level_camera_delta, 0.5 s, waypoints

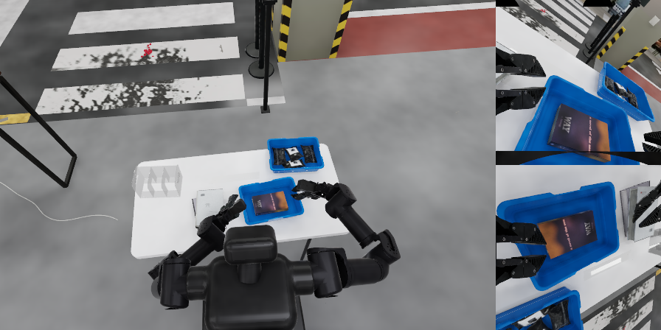R 224 1302 674, -49 81 32, 20 -25 95, 19. L -81 1303 643, 20 59 78, 56 58 -59, 19. Camera 1443, -2 84 55, 100 2 0

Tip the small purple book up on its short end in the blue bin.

R495517514491480482481 L537518509488512519481
